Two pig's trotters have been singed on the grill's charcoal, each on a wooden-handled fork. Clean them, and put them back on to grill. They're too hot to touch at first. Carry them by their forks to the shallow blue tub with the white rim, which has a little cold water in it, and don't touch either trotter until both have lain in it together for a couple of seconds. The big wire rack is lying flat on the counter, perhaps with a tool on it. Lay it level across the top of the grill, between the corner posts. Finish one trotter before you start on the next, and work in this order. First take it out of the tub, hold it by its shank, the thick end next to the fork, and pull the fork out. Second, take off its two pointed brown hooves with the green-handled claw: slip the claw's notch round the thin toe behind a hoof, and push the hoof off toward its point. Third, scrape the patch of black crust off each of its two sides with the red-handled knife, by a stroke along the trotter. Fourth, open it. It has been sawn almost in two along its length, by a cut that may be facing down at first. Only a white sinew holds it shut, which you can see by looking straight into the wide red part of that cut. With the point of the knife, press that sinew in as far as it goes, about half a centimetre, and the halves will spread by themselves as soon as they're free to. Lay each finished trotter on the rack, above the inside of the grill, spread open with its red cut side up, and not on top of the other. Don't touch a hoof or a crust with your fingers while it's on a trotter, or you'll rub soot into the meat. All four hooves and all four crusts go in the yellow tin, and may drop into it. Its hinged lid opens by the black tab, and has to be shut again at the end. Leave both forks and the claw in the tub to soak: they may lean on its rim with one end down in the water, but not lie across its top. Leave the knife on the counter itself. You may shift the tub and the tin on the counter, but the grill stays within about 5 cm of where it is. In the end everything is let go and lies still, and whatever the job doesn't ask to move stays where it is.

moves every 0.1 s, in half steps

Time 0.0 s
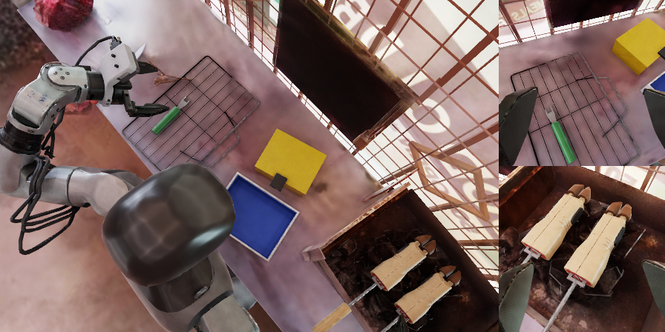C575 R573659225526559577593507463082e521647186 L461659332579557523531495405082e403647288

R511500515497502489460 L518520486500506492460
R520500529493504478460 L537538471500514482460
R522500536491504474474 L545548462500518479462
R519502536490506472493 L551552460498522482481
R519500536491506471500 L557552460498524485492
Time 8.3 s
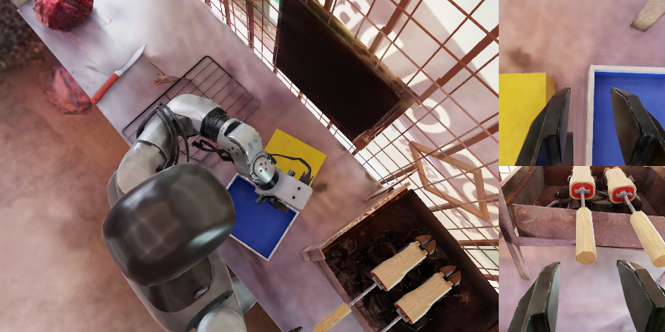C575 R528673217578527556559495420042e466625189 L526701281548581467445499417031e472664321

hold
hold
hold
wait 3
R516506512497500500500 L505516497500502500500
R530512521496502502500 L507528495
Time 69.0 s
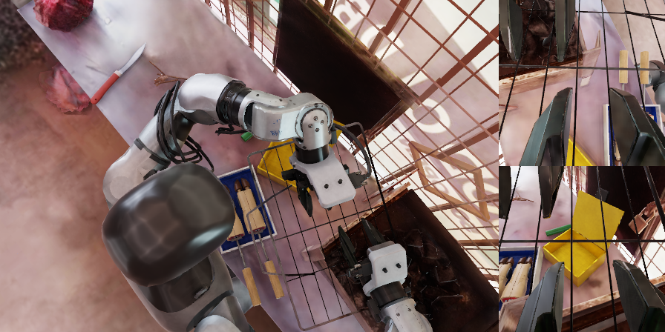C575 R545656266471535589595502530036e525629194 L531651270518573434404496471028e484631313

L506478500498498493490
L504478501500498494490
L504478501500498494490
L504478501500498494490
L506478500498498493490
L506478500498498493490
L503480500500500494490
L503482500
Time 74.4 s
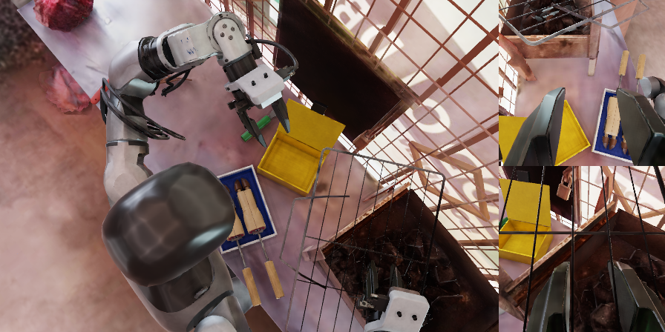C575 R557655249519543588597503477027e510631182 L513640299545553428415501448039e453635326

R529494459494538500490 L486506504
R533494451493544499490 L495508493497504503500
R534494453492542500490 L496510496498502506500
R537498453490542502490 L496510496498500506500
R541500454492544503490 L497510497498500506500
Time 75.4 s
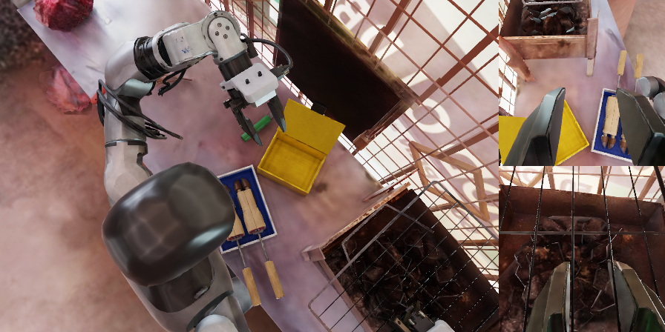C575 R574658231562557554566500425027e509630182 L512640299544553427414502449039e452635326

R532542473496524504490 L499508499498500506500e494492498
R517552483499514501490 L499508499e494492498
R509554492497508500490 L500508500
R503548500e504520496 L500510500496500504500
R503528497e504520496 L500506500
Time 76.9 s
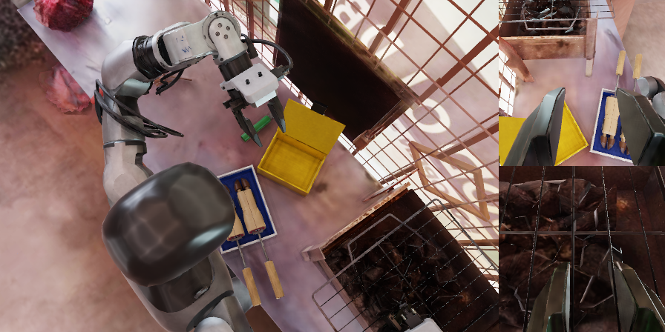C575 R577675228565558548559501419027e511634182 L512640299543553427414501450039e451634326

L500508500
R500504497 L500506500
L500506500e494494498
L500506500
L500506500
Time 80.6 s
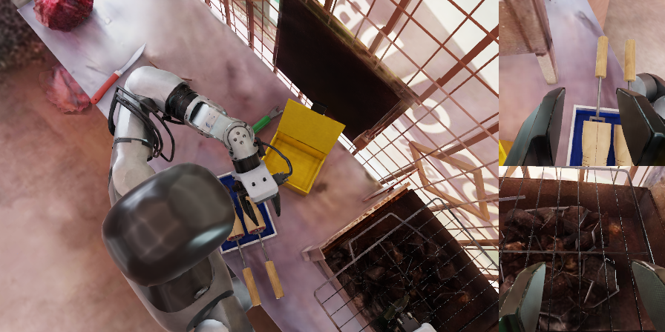C575 R576666229572548551559497419064e506639179 L511677269531553421408497462039e457651327

R481482507506498478500 L503550460503506497500
R475482507507498474500 L500564446503508497500
R481492510503496481500 L501546466504506496500
R481490510503496481500 L501546466504506496500e523544486
R481488510504496480500 L501552460503506497500e524550482
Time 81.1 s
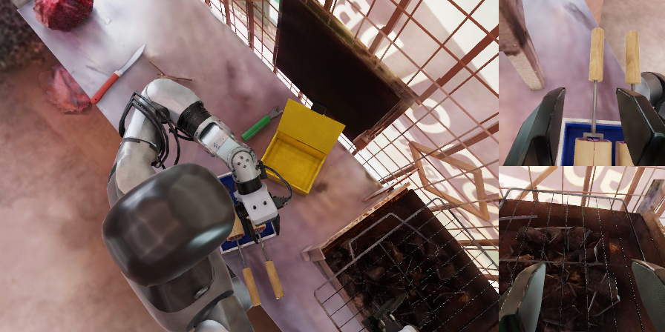C575 R572662230579531553558491419064e500643177 L511689260527553419406497466039e462659325

R476482508506496476500 L501562450503508497500
R481490510502496483500 L505544470505504497500
R478484513504494477500 L503524487505502497500
R474476517507494468500 L503506500
R467466522506492460500
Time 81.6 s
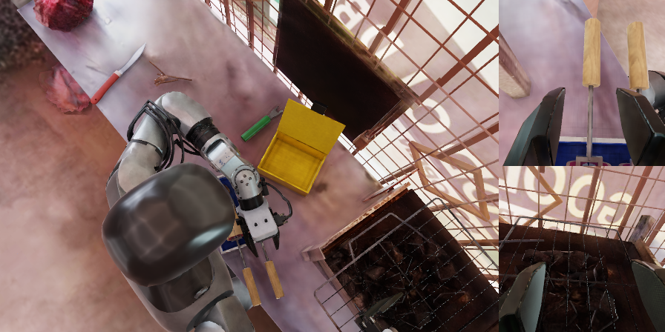C575 R569655231582510556557484419064e494650177 L511696255525554420405497468039e466665322

R465464530505490459500
R468462533503490457500
R469462534503490457500
R471462539500490457500
R471460541500490457500
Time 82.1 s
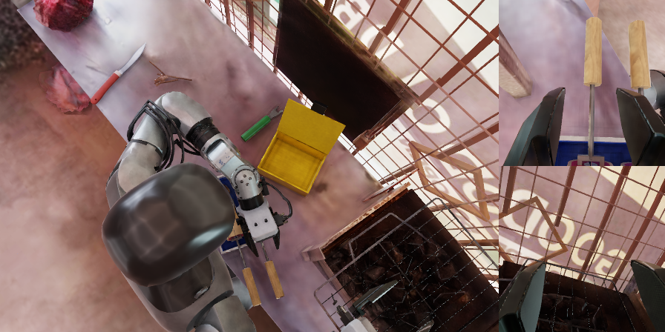C575 R564645237577480560553467421064e493659179 L511696255526554420405498468039e466665322

R471460544498492458500
R472460547498492458500
R473460551496494459500
R475460555495494458500e553500507
R476462557495496458500e560492508
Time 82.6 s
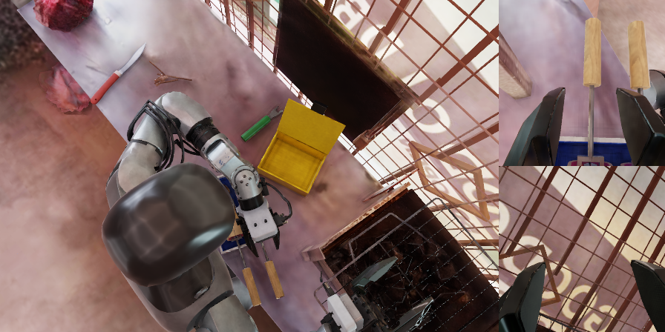C575 R559634246564456563541450424064e502663181 L511696255526554420405499468039e466665322

R477464559493496456500
R481466558493498459500
R484470560491500459500
R485472565491502459500
R485474565491504459500
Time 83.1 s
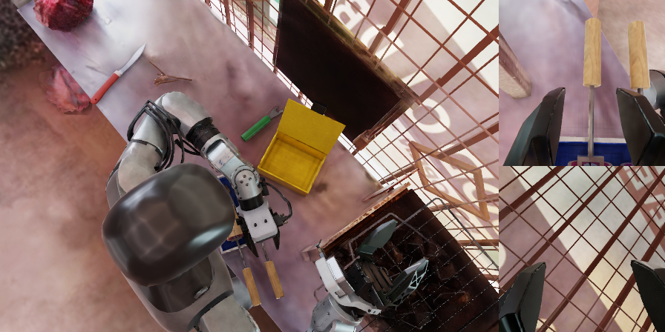C575 R555622259544438565521436426064e518661187 L511695255526554420405499468039e466665322

R487480566489506461500
R488484567489506461500
R490486569489506461500
R491490570489506461500
R492496573489508461500
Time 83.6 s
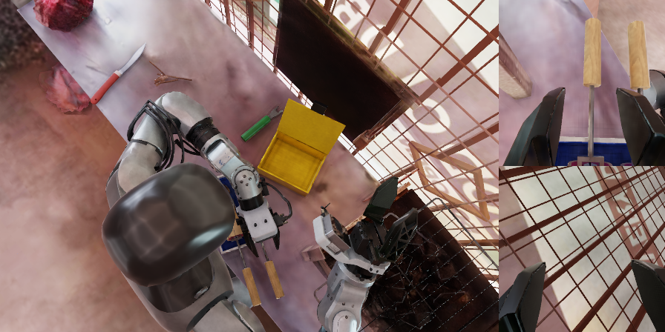C575 R552614273524429566496431427064e531656198 L511695255526554420405499469039e466665322

R490500574488508460500
R487506574486506458500
R486508573488506457500
R483508573489504455500
R480508571490502454500
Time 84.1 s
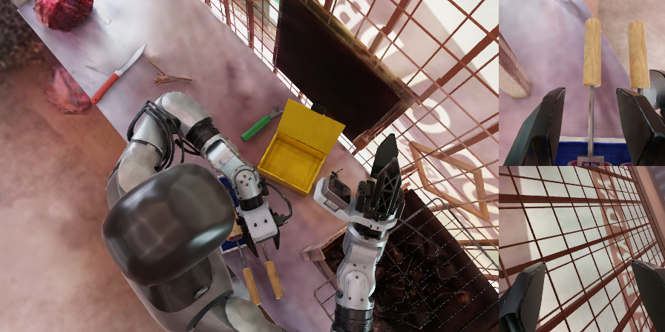C575 R549612287505427568474433431064e538656211 L511695255526554420405499469039e466665322

R478512566490500454500
R477514562490498454500
R475518558490496454500
R476520554490496454500
R482518535493496469500
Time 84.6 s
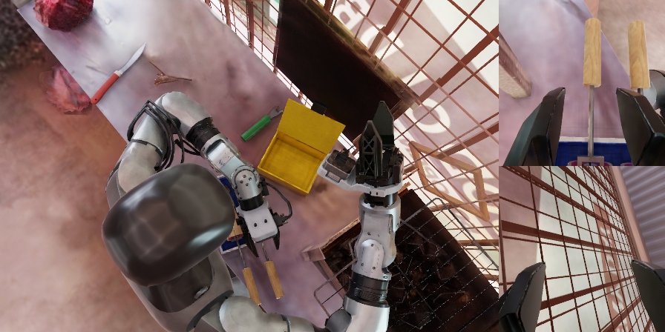C575 R545614301478435573451443434064e542653223 L511695255526554420405499469039e466665322

R483518528493494472500
R480514522496492472500
R477510525496492472500
R484508518496496480500
R485508514496494483500
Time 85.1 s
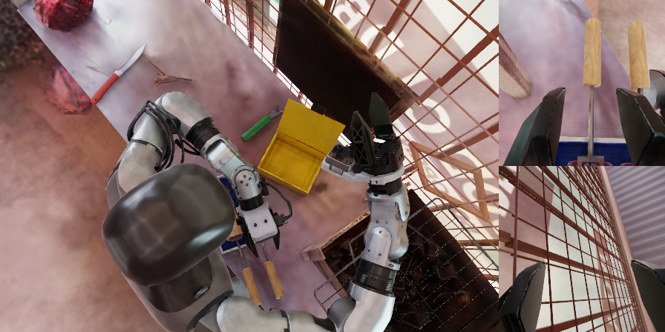C575 R543618305466443575444449435064e542651227 L511695255526554420405499469039e466665322

R482506511499494483500
R481506512498492482500
R481506512498494482500
R482506511498494482500
R484504509498494485500
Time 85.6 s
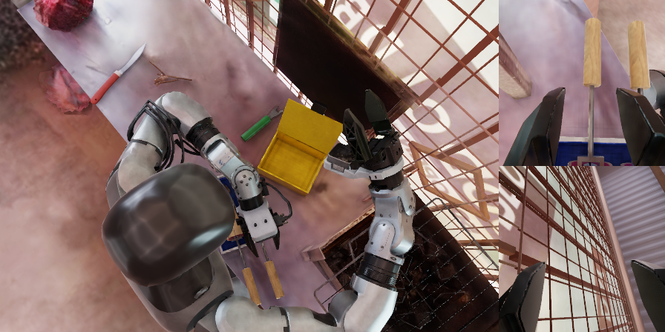C575 R541620307457449575440453435064e542649230 L511695255526554420405499469039e466665322

R488500505498494490500
R489496503500496494500
R489492501
R489490501
R489490501
R489490501
R489490501
R489490501
R489490501 L503514479507502501500
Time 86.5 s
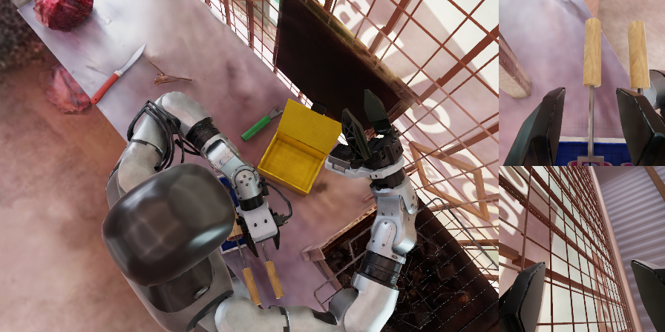C575 R541621308456451575440454435064e543649231 L511696254526554420405499469039e467666322

R489490501 L506524463513504501500
R492492500 L505526467514502502500
R494494500 L509530481510496504500
R497496500 L509526484506496502500
L509524481
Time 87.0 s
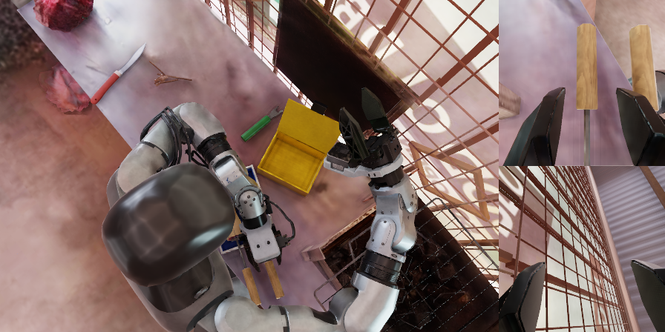C575 R540620308454451574440455434064e543648231 L512700247524559423404501471039e474668318

L506518490
L507516493
L505514491
L506516490
L506516490
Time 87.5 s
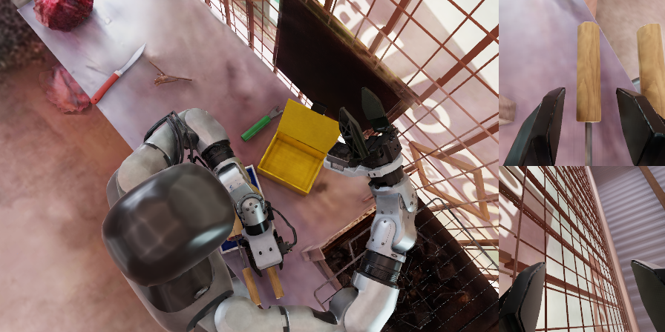C575 R540620308454451574440455434064e543648231 L513702244524560423404501471039e476670316

L506514490
L505512494
L503508497
L503504500
L501502499501500501461
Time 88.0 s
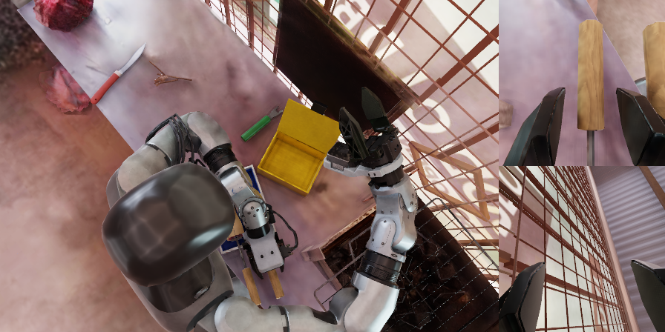C575 R540620308454451574440455434064e543648231 L514704243524560424404501470032e476671314

L501502499501500501461
L501502501501500501475
L501502501500498500484
L501502501500498500484
L501502501499498501484
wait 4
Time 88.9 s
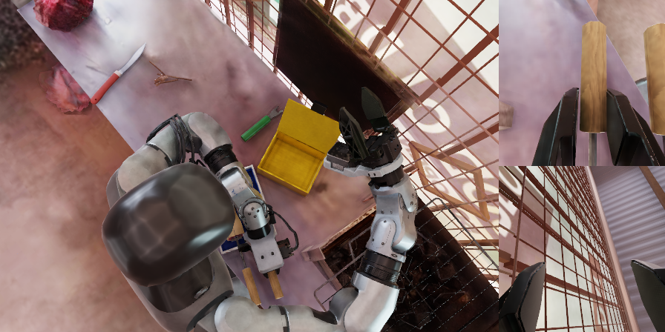C575 R540620308454451574440455434064e543648231 L514704243524560424404501470018e477671314

L499472501
L499442504
L496442502
L494438513497502503490
L489436528498500506490
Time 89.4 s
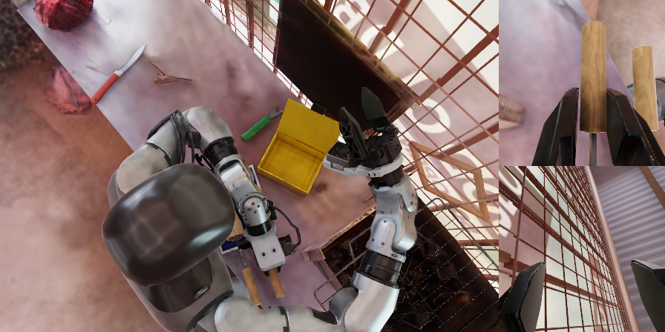C575 R540620308454451574440455434064e543648231 L514696244524561424405500470018e478667315

L489426536498500506490
L485424535495500506490
L488424540492498506490e475468526
L489424546490496505490e469470526
L492444530493498502490
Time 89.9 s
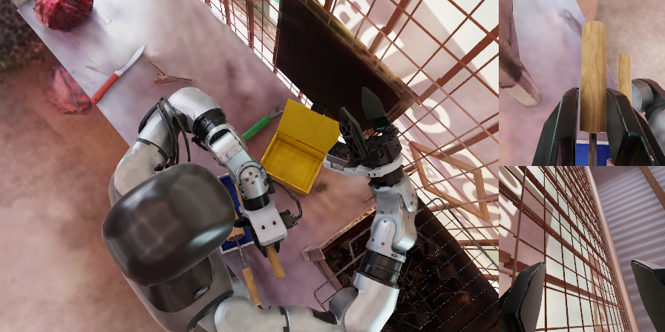C575 R540620308454451574440455434064e543648231 L513680255524559423406494466018e473658322

R496514504497496492500 L496450534490496499490
R492526509493494483500 L501442541484492497490
R490538515489492477500 L506434556483486495490
R490550515486492471500 L509434556475484492490
R490558515484490467500 L513436560471480488490
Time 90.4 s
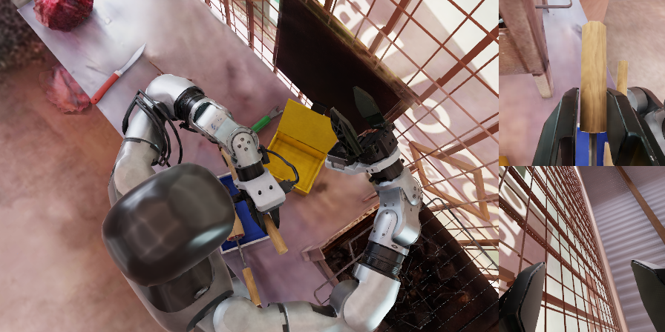C575 R537625310444462573438461432064e542646234 L513670266532549419409491459018e462655326

R495548512487492475500 L514452545477484487490
R496554507486492474500 L515454543478482483490
R495562503485492468500 L517458547475478480490
R490572499484490461500 L516458563472470478490
R490574496482490460500 L515454561471472472490
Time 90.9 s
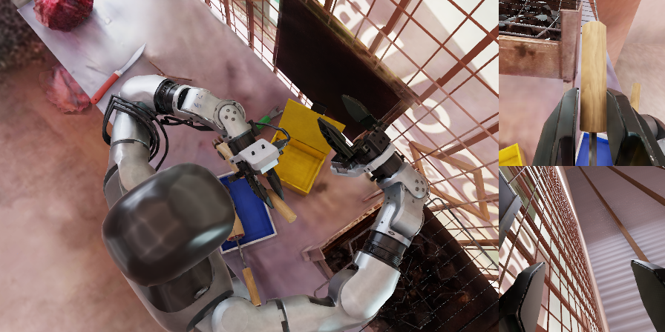C575 R535637311431483571436469430064e541645238 L515663277551529419417490445018e449658326

R485572492482490460500 L506452562474472469490e440526487
R482570490482490460500 L501450562475474465490e441526482
R477566487481492461500 L490444569479474463490
R474562485481492461500 L482438572481478461490
R482544490486494471500 L485448550488486471490
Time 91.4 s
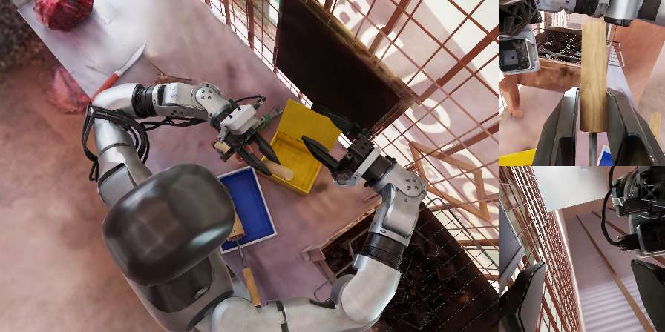C575 R531649309426509567433477429064e542643237 L514657290568504427427493432018e436662323

R474544490484494473500 L490446547483488471490
R468550488483494468500 L490444553476490470490
R455556484480492466500 L498450560466488472490
R455554487481492467500 L504456552469490475490
R462544488484494475500e498472490 L506468538473492482490
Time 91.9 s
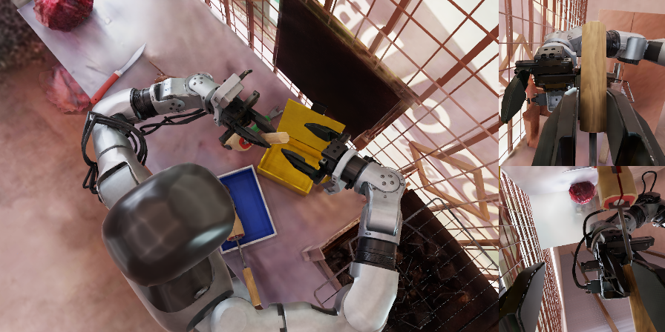C575 R521659306427535558434484426064e542640234 L513647301573476436432493427018e434667320

R471536490488496481500e497470495 L507478528479494487490
R477530490489498485500 L508482521484496491490
R483528493491500489500 L507484517487498491490
R487522494492500491500 L505486515488498492490e512516495
R490518496494500492500 L503488511490498494490
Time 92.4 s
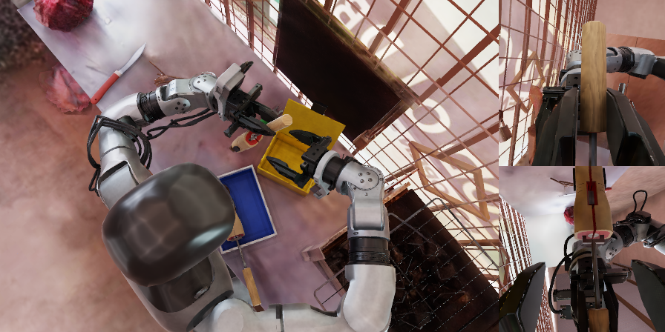C575 R516663304428544554435486425064e542636234 L515645305573465441434488426018e436671319

R493516496494500492500 L502488510494498495490
R494514498494500492500 L502490510496498496490
R494516498495500490500 L503490511494498495490
R497514497497502492500e496482502 L503490508494500495490
R500510497e497484500 L502490504496500496490
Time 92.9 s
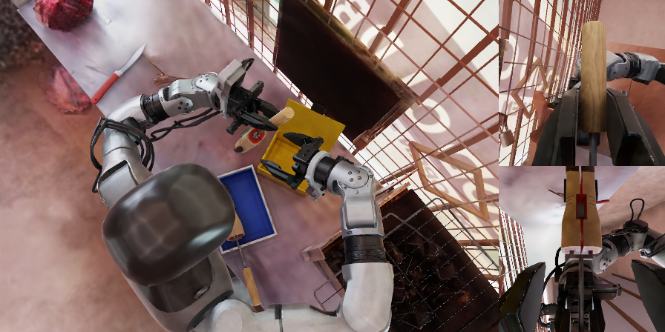C575 R513666304430551551436488425064e541634234 L516644307573460444435486425018e438673319

R504506498 L499492501
R506506500 L497492500
R507502501 L497492500
R507502501 L497492500
R507502501 L497492500
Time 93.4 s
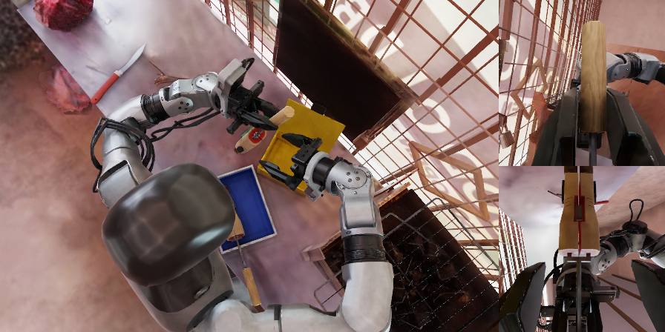C575 R512666303431551551436487425064e541633234 L516644308572460444435486426018e438673319

R507502501 L499494499
R507502501 L499496499
R509502502
R507502501
R506502502
hold
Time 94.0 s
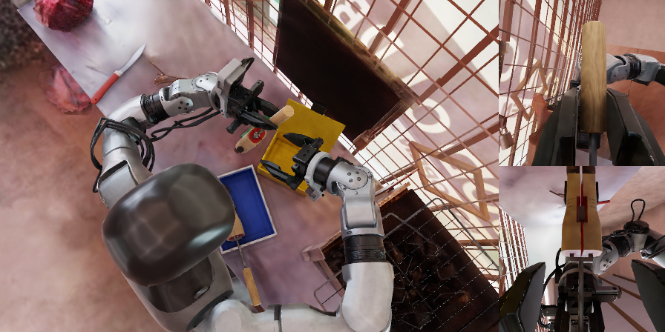C575 R513666303431551552435488425064e541633234 L516644308572459444435486426018e438673319

R503502500
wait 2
R485514516499500504500
R473522530502500507500
R475520528502500507500
R480516525
R481514521
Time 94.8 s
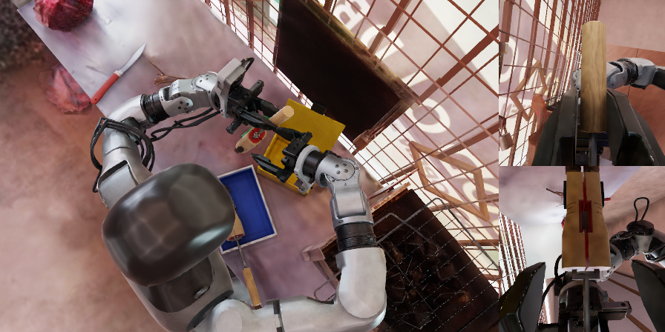C575 R508669308429549551436486424064e541636239 L515643307572459444435486426018e438673319

R480516520
R488512513500502503500
R489510512
R491508510e494496513
R488508511e495494514
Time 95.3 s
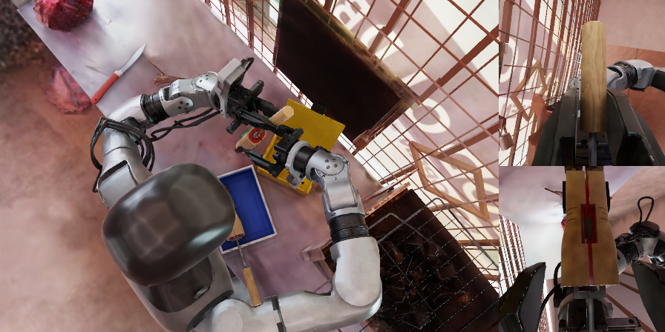C575 R505672311429548552436486425064e540637242 L515643307572459444435486426018e438673319

R489510509
R488510511
R491506510
R495504506
hold
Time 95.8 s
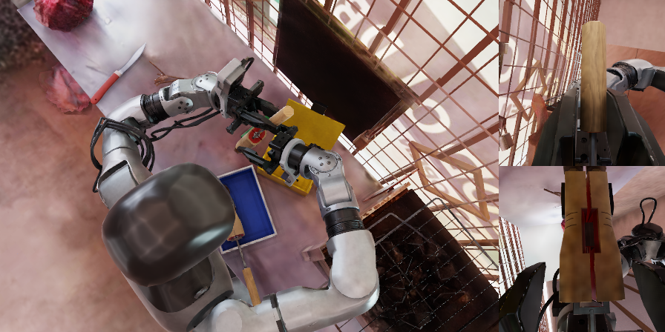C575 R502673312429548552436485425064e539637244 L515643307572459444435486426018e438673319

R501500501500500500460
R501500501500500500460
R501500501500500500460
R500502500500500500460
R500502500500500500460
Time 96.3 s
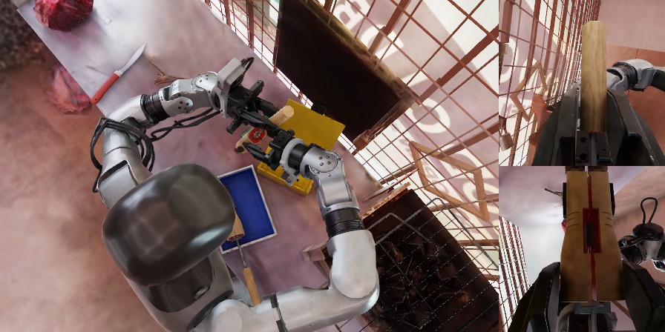C575 R503673312429548552436486425042e539637244 L515643307572459444435486426018e438672319

R500500503500500500460
R500502500
R501502501
R500500500
hold
L500486500503500497490
L500472500505502494490
L500458500507502493490
R499506499 L499452501506502490490
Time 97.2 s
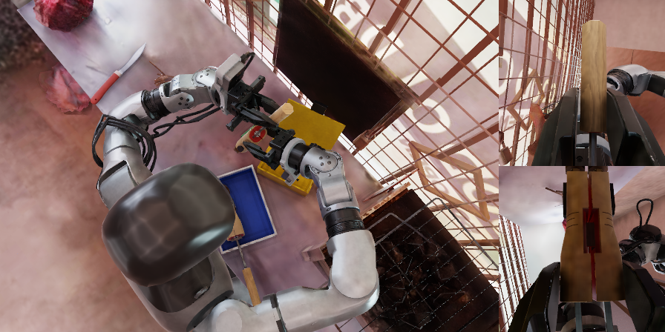C575 R503673313429547552435486425042e539637244 L515638306569458441432492427018e440671321

L504462504507500495490
L505462507507500495490
L506462505505500497490
R499496501 L507462504504500498490
R499496501 L511460502504498498490
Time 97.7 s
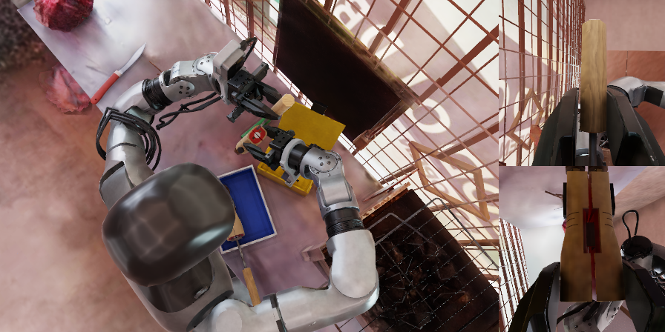C575 R503674312429548552435485425042e539637244 L515627306565458437431501428018e443666323

L513460503
L512480505
L510496506
L509506508
L507506507
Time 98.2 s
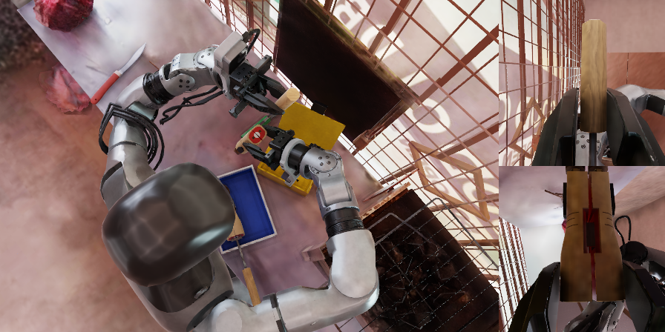C575 R503674312429548552435485425042e539637244 L517623306565458437431502428018e446664325

L505506507
L505506507
L505506507
L506506505
L504506504
L504506504
L504506504
L504506504
L504506504
L504506504
L504506504
L503504503
L502504504
L502502504
L502502504
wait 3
R529500494501498490490 L492524488509504505490
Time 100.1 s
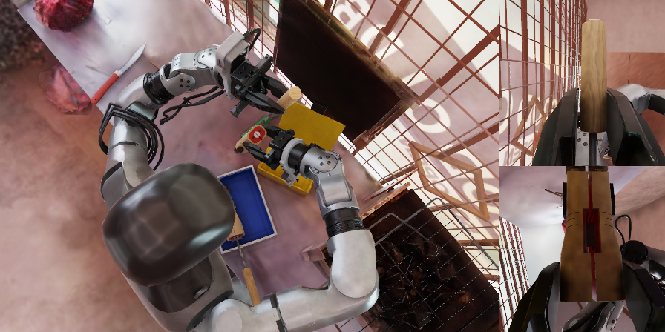C575 R503673313429548552436485425042e539637244 L517623306566458438432501427018e446664325

R559500488500498482490 L484548473516510509490
R584500484499498475490 L475564459525512511490
R564500488499498480490 L480544466520510507490
R566500486499498480490 L481542467520510507490
R571500483499498477490 L484550464520512507490
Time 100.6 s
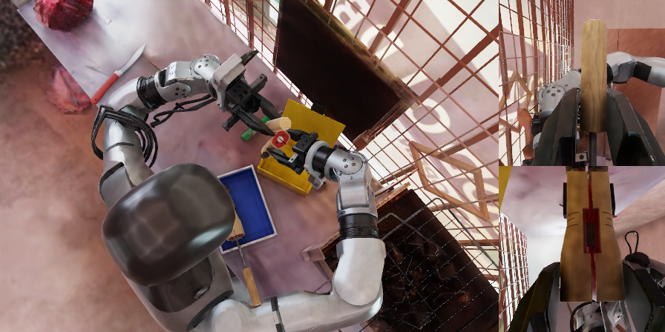C575 R516673309435557550436494423042e540635242 L513634300564472429426503433018e441664324

R588498482500498473490e496476499 L482566460525514511490
R567500488500498479490e493476505 L485550468520512507490
R538502494499500489490 L490552467519512509490
R514504496 L491560459519514512490
R504500498 L490574451524516516490
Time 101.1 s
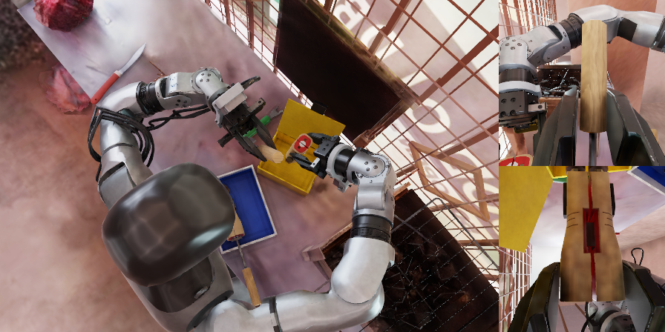C575 R526673307440564549437501422042e539632242 L511646292558488420420505441018e439665323

R504498501 L494552465516512512490
L494554465516510512490e504514496
R503498503e493484507 L495560461519508514490e504516496
R503498503e493482507 L494574449525510517490
R504500501 L497554465518506513490
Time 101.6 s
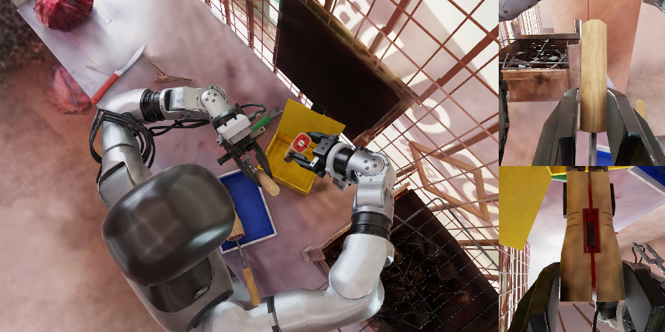C575 R525673308440564548438501421042e538631243 L510658284553503415415505447018e439667322

R507502498 L495556466516508512490
R506500500 L495564466521508513490
R504498501 L496578459525512517490
R506496502 L497554470518508510490
R506496502 L497558473518508510490
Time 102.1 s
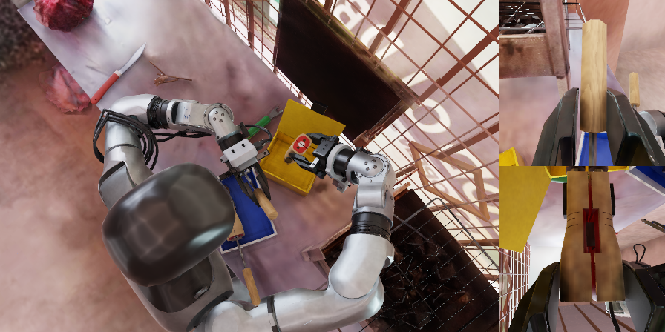C575 R526673307439563548438500421042e538630243 L509670277546519413412502453018e442669322

R507496501 L497568473519510512490
R507498501 L497584468524514516490
R507498501 L497558479516510512490
R507498501 L496562483518508513490
R507498501e493488505 L498568482519510514490
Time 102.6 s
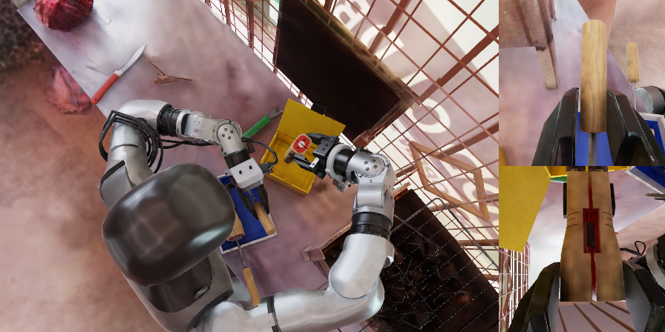C575 R526673307439563548438500421042e538630243 L509685272537535414408499460018e446672321

R507498501e493488505 L499580475522514514490
R507498501 L498560482516510512490
R507500501 L495554488513508509490
R506498502 L497550492510508506490
R506498502 L498548490509508505490e513524485
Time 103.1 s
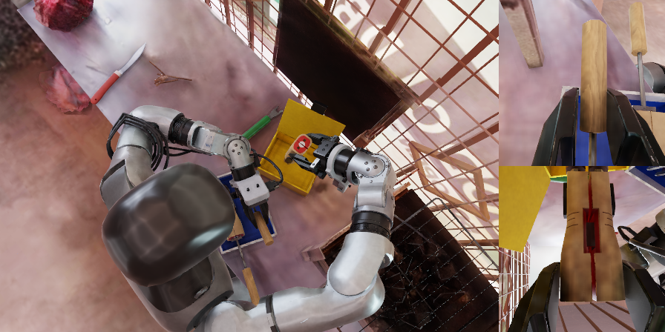C575 R526673307439563548438500422042e538629244 L509697269528546416406495466018e450675320

R506498502 L500540492507506504490e510520485
R506498502 L498526493506504502490
R506498502 L499524499504502501490
R506498502 L498520496
R506498502 L498520496
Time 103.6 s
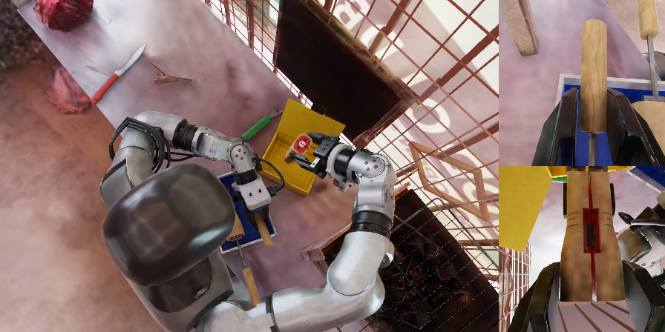C575 R526673307440564548438500422042e537629244 L509703268527549417406495467018e451677318

R504500501 L497518495
L497518495
L497518495
L497512495
L497508495
